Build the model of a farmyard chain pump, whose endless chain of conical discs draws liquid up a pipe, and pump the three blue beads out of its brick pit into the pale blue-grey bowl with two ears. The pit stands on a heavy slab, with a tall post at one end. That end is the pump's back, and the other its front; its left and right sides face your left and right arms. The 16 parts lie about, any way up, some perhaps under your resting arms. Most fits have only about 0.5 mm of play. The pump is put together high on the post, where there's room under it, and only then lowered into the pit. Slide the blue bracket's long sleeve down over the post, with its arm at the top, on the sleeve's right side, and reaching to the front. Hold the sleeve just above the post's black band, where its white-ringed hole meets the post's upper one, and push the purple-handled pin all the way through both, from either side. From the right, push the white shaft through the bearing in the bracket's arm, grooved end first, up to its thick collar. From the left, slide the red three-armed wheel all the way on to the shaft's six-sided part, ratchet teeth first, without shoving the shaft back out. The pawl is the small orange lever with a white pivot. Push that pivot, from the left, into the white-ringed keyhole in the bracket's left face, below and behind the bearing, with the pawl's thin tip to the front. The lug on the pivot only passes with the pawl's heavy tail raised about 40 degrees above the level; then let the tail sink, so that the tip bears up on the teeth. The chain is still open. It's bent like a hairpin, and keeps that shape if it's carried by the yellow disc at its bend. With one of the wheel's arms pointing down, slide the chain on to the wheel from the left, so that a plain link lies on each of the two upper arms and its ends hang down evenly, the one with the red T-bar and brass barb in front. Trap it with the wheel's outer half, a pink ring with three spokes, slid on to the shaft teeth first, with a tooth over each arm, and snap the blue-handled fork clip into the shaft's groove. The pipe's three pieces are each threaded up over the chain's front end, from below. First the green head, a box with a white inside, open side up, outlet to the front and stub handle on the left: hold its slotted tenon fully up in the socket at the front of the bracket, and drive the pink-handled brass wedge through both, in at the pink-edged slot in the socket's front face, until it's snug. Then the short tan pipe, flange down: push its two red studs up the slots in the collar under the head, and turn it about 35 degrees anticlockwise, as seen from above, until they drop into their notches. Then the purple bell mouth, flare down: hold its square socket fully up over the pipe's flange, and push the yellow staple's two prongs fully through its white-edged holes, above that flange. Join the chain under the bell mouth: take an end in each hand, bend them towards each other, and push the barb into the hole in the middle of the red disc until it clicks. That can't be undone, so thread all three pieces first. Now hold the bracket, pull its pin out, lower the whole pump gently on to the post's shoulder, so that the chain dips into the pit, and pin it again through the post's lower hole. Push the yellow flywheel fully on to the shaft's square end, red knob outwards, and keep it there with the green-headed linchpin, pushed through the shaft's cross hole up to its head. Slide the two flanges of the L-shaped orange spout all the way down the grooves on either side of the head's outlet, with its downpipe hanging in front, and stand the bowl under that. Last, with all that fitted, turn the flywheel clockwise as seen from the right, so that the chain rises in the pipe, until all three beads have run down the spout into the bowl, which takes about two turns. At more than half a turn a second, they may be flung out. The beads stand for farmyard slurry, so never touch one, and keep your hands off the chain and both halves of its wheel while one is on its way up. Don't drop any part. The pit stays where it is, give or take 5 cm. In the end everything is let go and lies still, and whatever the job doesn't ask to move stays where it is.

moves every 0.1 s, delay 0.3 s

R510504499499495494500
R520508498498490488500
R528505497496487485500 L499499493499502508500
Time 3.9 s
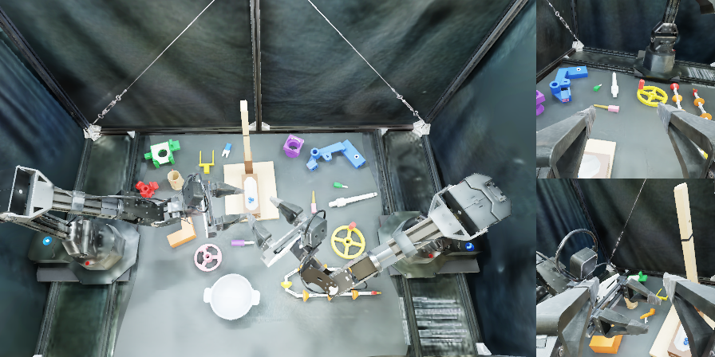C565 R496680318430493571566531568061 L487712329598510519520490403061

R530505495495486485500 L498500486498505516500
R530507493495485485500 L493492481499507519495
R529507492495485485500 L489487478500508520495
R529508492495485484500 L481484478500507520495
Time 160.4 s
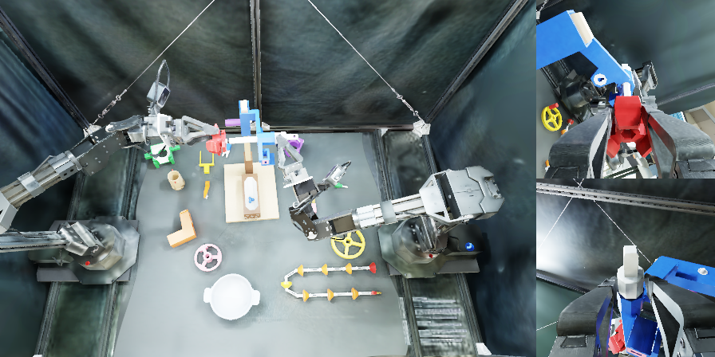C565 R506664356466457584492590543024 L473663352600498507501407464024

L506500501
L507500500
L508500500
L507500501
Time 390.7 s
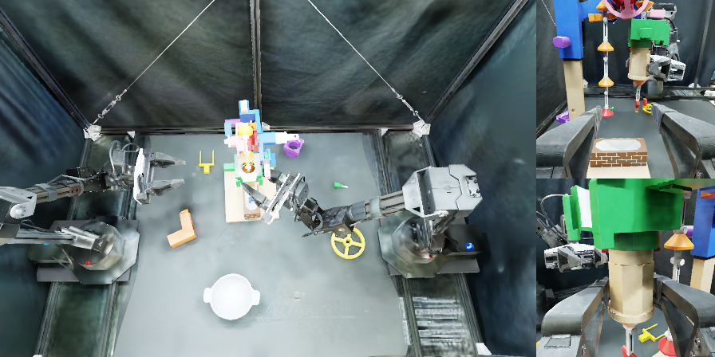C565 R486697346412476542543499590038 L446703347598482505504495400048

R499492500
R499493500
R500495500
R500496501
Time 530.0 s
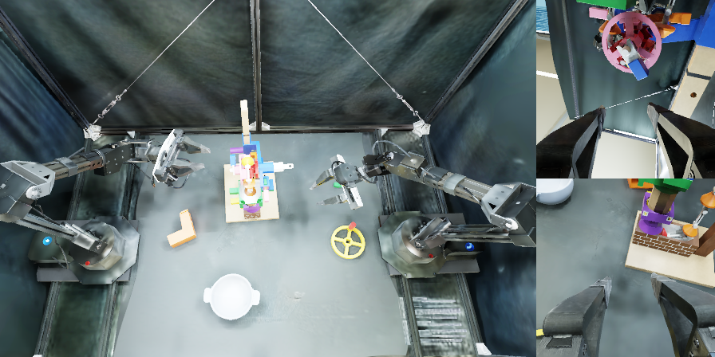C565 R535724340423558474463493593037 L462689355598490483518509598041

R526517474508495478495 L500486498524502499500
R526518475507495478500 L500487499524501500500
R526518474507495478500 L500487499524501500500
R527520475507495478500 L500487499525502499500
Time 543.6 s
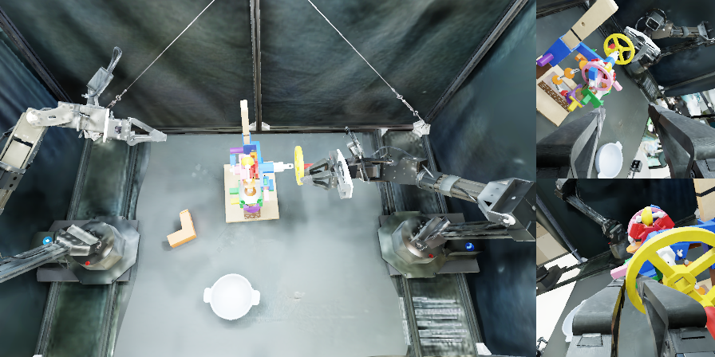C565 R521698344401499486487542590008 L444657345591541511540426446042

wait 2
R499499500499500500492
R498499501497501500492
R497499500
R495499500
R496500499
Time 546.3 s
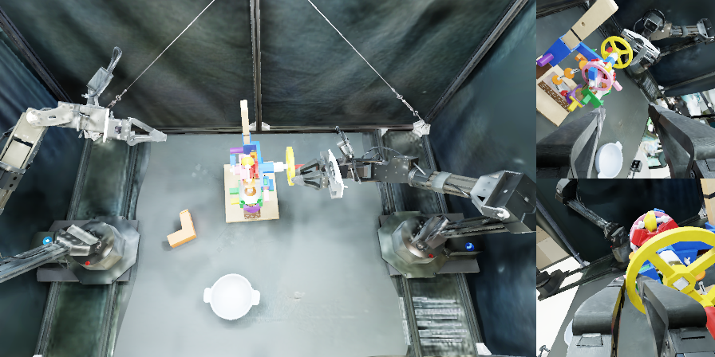C565 R515697343401498486486545588008 L444657345591541511540426446042

R496499499
R496500499
R496499500
R496499499
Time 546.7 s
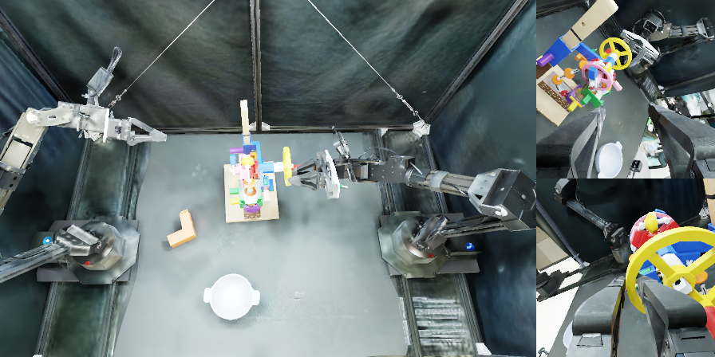C565 R513697343401498486486545588008 L444657345591541511540426446042

R496500500
R495499501
R500500500
R500500500
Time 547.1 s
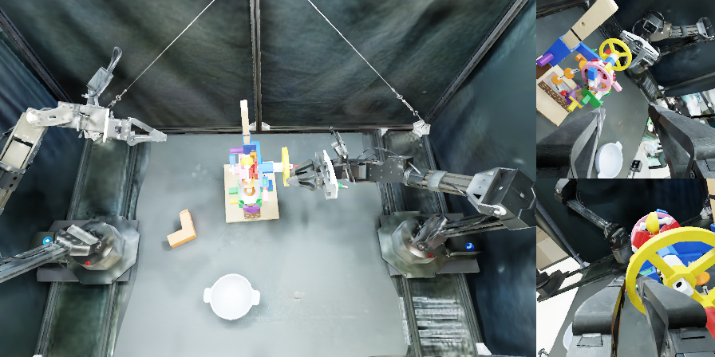C565 R511697342401498485486545588008 L444657345591541511540426446042

R501500500
R502500499
R503500499
R503500499
R502501499500500500514
R502499499500500500511
R503500499500500500508
R503500499
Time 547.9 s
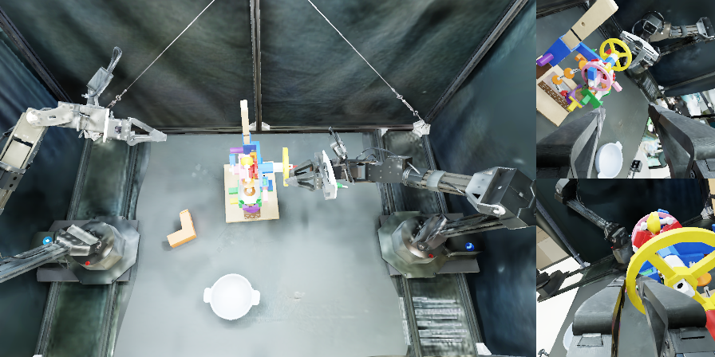C565 R511697342401498485486545588008 L444657345591541511540426446042

R510501500
R517501501
R515502502
R514503501
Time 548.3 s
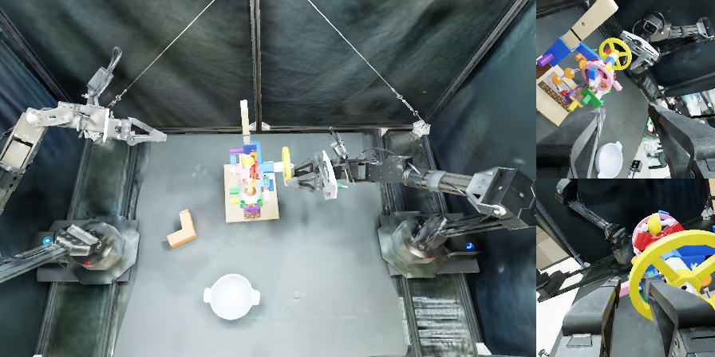C565 R511697342401498485485545588018 L444657345591541511540426446042

R514503500
R514502501
R513503502
R511503501
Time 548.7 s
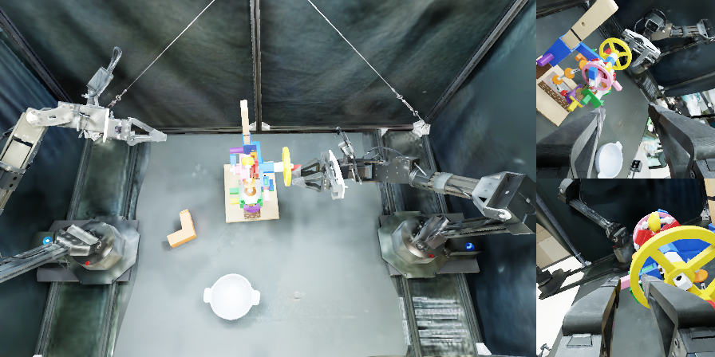C565 R515696342401497485485544589018 L444657345591541511540426446042

R510503501
R510503500
R510503500
R507503501
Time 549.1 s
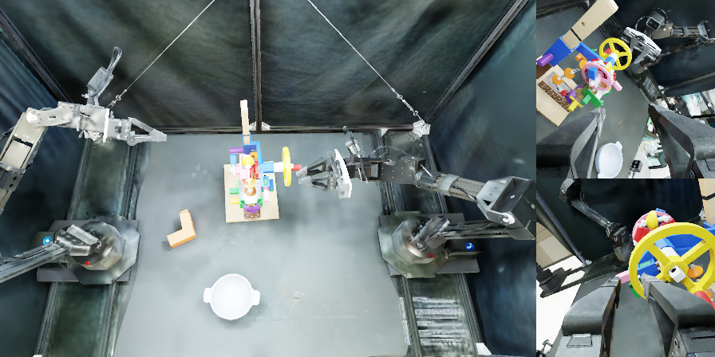C565 R520696343401497485485544589018 L444657345591541511540426446042

R504504501
R502503500
R502504500
R502503500
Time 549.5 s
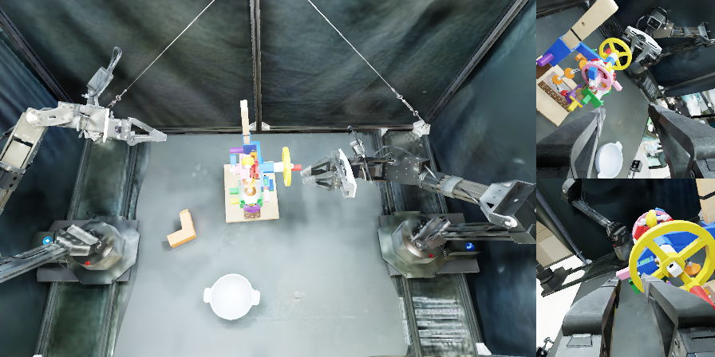C565 R522696343401497485485544589018 L444657345591541511540426446042

R502504500
R501502501
hold
hold
hold
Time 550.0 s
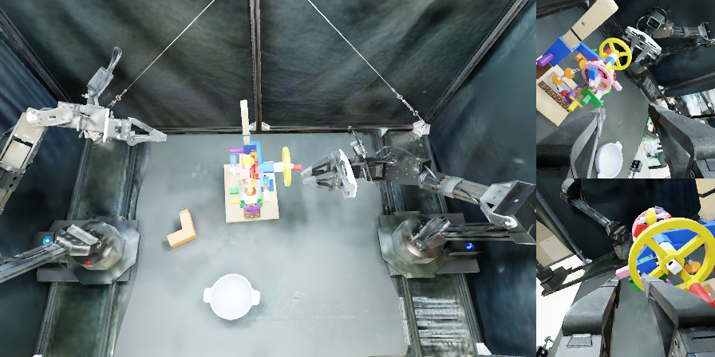C565 R522697343401497485485544588018 L444657345591541511540426446042

hold
R506510504501500492500
R512518508502499484500
R516522512504499479500
R516520514506498479500
R516519514507498478500
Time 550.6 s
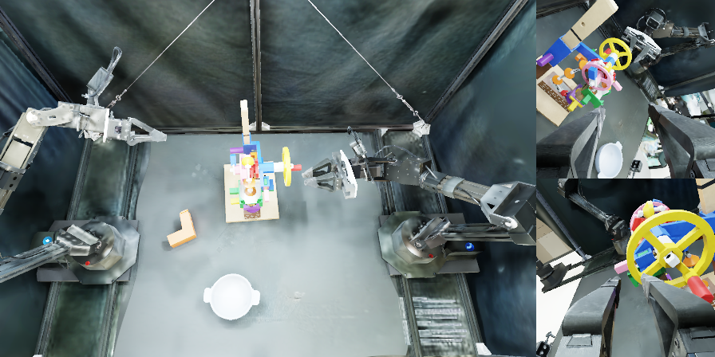C565 R523698343401500484486546588018 L444657345591541511540426446042

R517519514507498478500
R517519515507498479500
R516518516507498479500
R517519516506498479506
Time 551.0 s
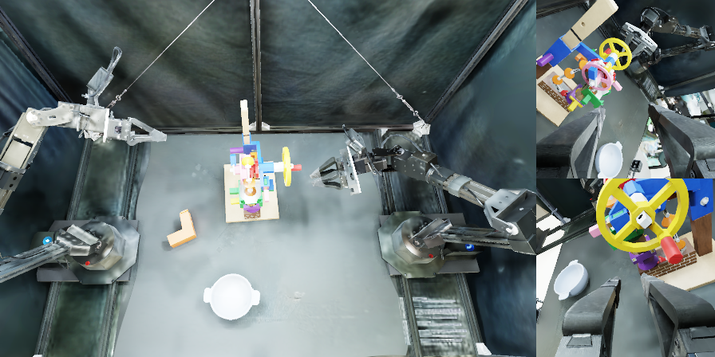C565 R530708346405527483497546589018 L444657345591541511540426446042

R516519516506498478505
R516520517506498478500
R516520517506498478500
R516520516506497478500
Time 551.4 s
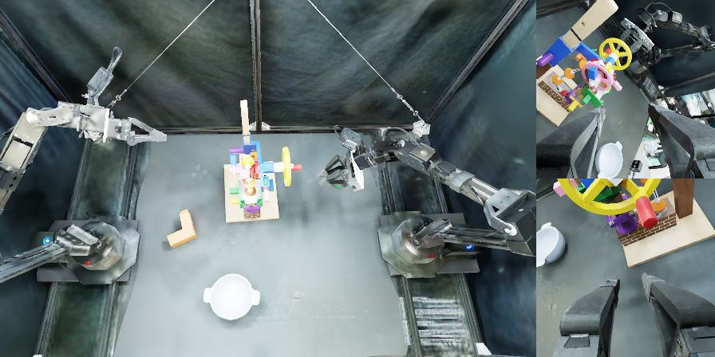C565 R537716350416552482505541591020 L444657345591541511540426446042

R515519515506496479500
R514519515506496479500
R515520515505497478500
R514518515506497479506
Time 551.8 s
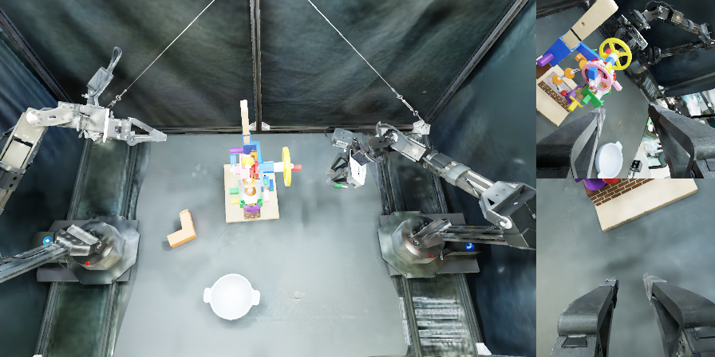C565 R545726355437576484516533593023 L444657345591541511540426446042

R514518515506496479506
R514518516506496479500
R513519516505496479500
R513518516505496479500
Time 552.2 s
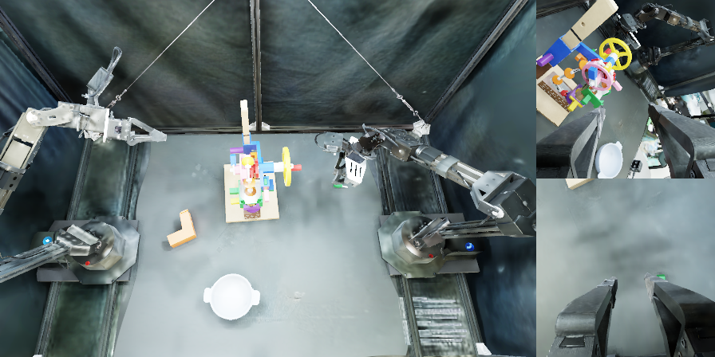C565 R553734359460591486521524595026 L444657345591541511540426446042

R511516515505496481500
R506511512505497487500
R501510509504497493500
R498509507503498497500
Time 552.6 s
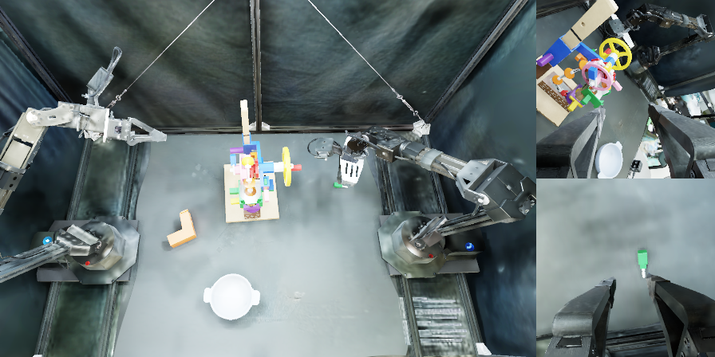C565 R559741363483598488523515596028 L444657345591541511540426446042

R496509506503498499500
R496509504502498499500
R497509502502499499500
R498509501501499499500
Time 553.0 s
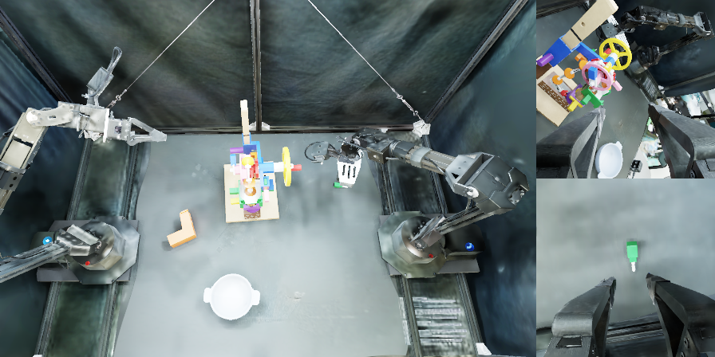C565 R563746365497600491523510597028 L444657345591541511540426446042

R498508502502499499500
R498508501
R497505501501498499500
R497503501
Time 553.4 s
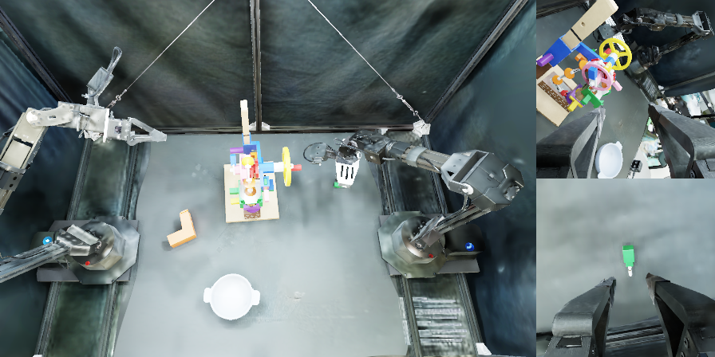C565 R563749367499600492523508597028 L444657345591541511540426446042

R497501501
R496499501
R496499501
R496499501
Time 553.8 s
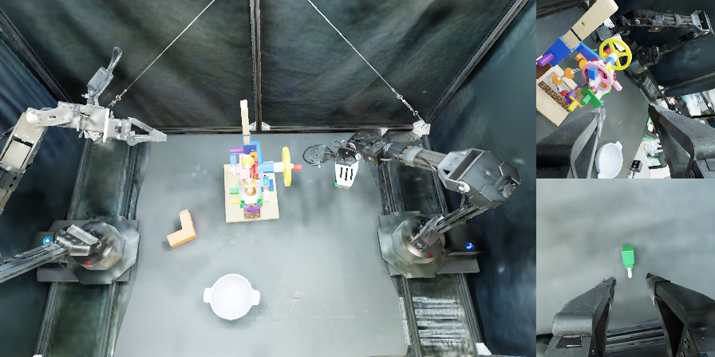C565 R563751367500600492523508597028 L444657345591541511540426446042

R496499501
R496499501
R498499501
R498499502
R499499502
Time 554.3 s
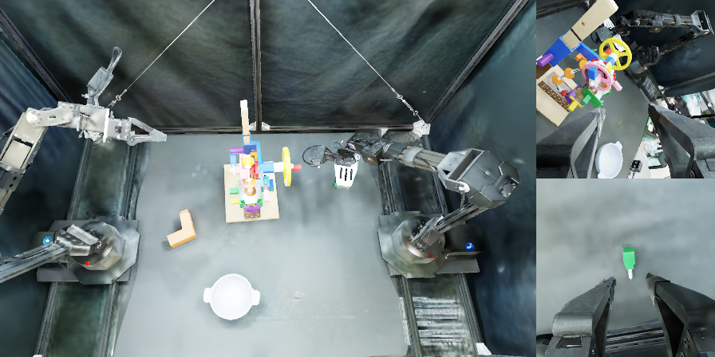C565 R563751366500600492522507597028 L444657345591541511540426446042

R499499502
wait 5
R500509500501498501500
R500516501501496502500
R502520498500495501500
R504516495499497500500
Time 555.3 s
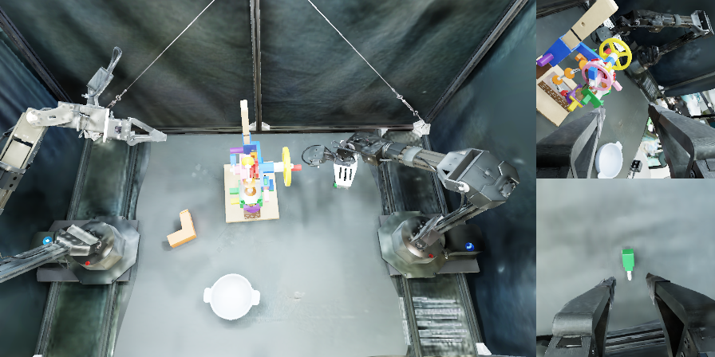C565 R562751367500600493521507597028 L444657345591541511540426446042

R504514496
R505514496
R505513495
R505512495
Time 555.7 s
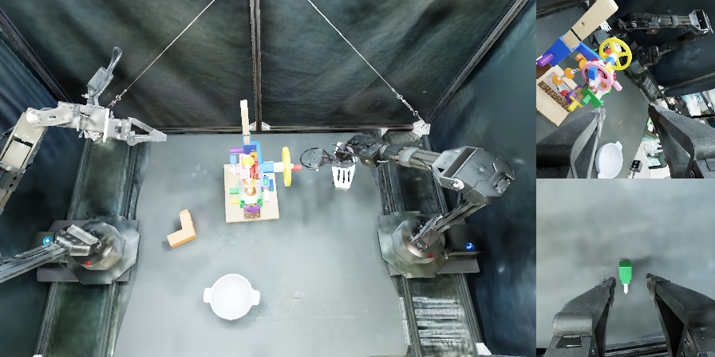C565 R561756368497600495516505599028 L444657345591541511540426446042

R504511496
R504511495
R505512494
R506508495
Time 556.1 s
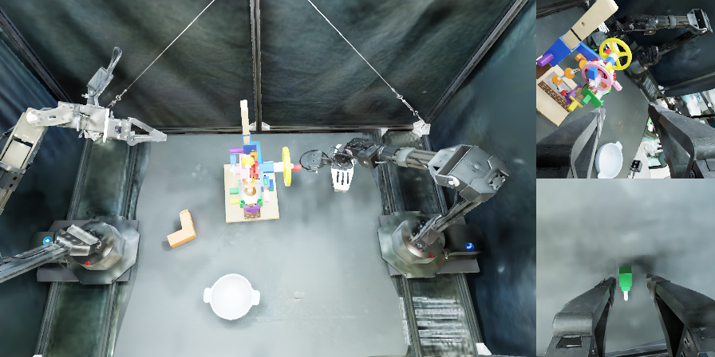C565 R561759368497600495516505599028 L444657345591541511540426446042

R505506495
R505504495
R505503495
R505503495
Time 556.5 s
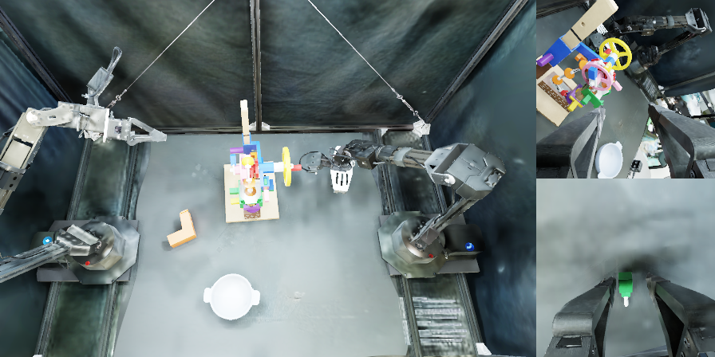C565 R561761368497600495516505599028 L444657345591541511540426446042

R505503495
R504502496
R502501498
R501501499
hold
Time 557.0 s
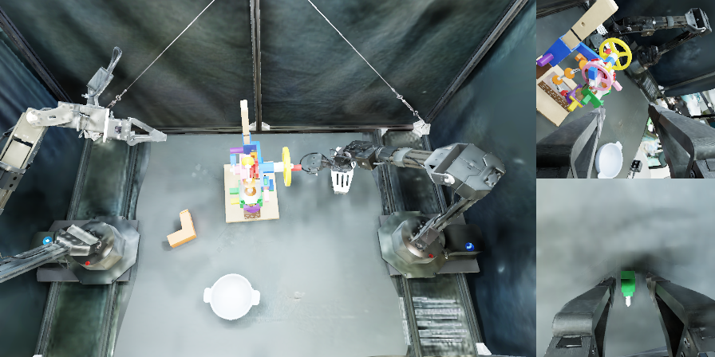C565 R561762367498600494516506598028 L444657345591541511540426446042

hold
R501500500500499500478
R501500500500499500478
R500500500500500500489
R499499500500500501494
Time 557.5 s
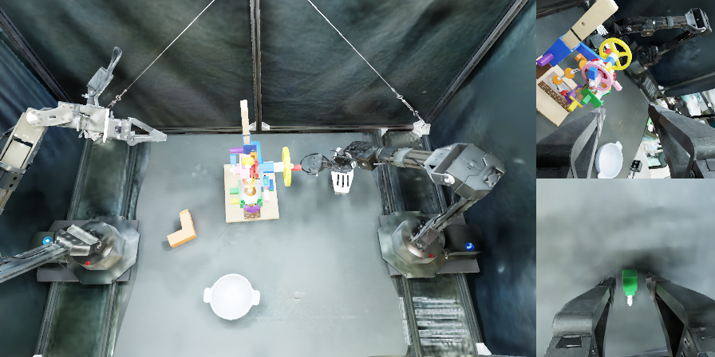C565 R562762367498600494516506599023 L444657345591541511540426446042

R500500500500500500494
R500500500500500500494
R500496500
R500492500
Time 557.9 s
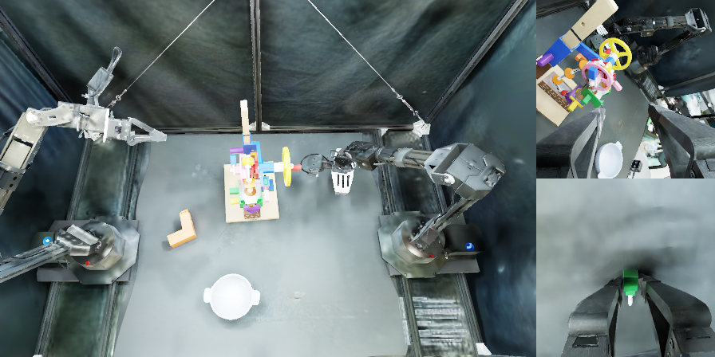C565 R562762367498600494515506599013 L444657345591541511540426446042

R500481501
R499471502
R497463504
R495461505
R495472506
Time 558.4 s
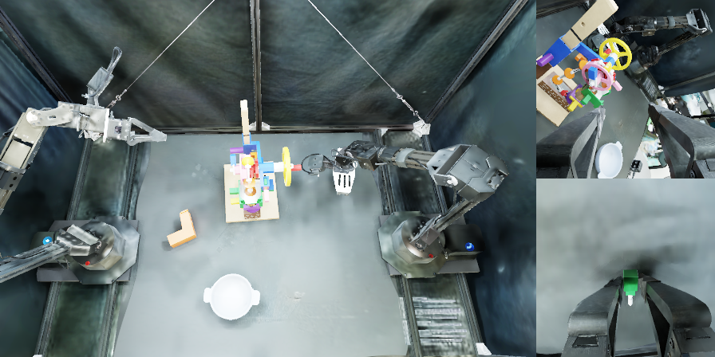C565 R563761366499600493515507599013 L444657345591541511540426446042

R496484505
R496491505
R496493505
R495494506
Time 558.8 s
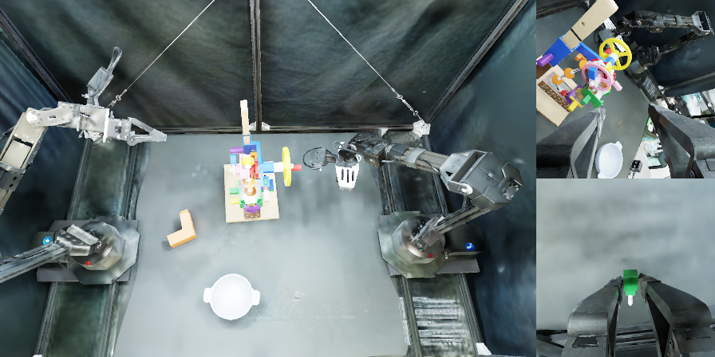C565 R563750365500600492515508599013 L444657345591541511540426446042

R497496504
R498497502
R499498502
hold
